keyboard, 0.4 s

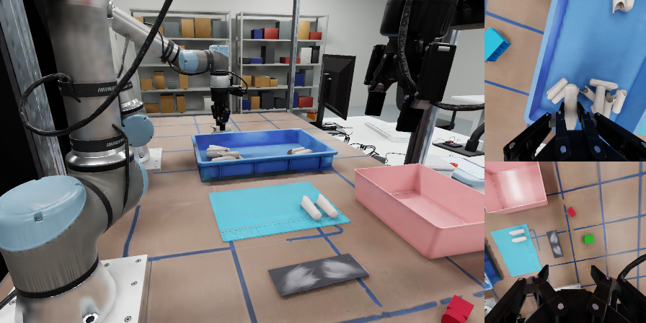R 204 98 384, -7 100 0, 1 0 -100, 87. L -91 315 1167, 0 100 0, 52 0 -86, 28. Camera 448, 0 37 93, 100 -1 0

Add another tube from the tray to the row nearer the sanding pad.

L> a1 f1 w1 x28
